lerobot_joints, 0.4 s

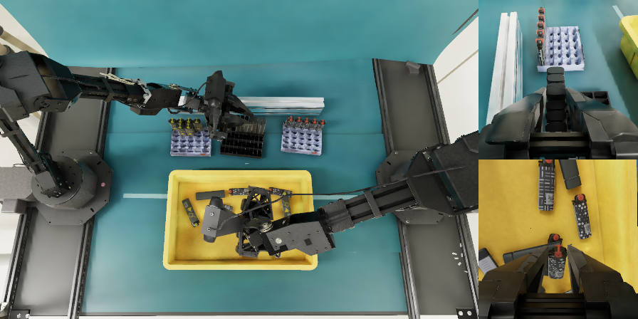R joints 19 24 1 -24 62 39, -74 0 77, 33 20 -92, 94 -20 29, 19. L joints 34 19 32 -117 41 144, 172 -10 92, -10 -91 -39, -99 12 -2, 20. Camera -158 24 806, 29 -1 -96, 0 -100 1
{"right_j1.pos": 18.7, "right_j2.pos": 24.4, "right_j3.pos": 0.9, "right_j4.pos": -24.1, "right_j5.pos": 61.5, "right_j6.pos": 39.0, "right_grip.pos": 27, "left_j1.pos": 33.6, "left_j2.pos": 19.1, "left_j3.pos": 31.8, "left_j4.pos": -117.0, "left_j5.pos": 41.3, "left_j6.pos": 144.2, "left_grip.pos": 29}

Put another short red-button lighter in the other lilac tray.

{"right_j1.pos": 18.6, "right_j2.pos": 23.8, "right_j3.pos": -0.6, "right_j4.pos": -24.5, "right_j5.pos": 61.5, "right_j6.pos": 92.9, "right_grip.pos": 6, "left_j1.pos": 33.6, "left_j2.pos": 19.1, "left_j3.pos": 31.8, "left_j4.pos": -117.0, "left_j5.pos": 41.3, "left_j6.pos": 144.2, "left_grip.pos": 6}
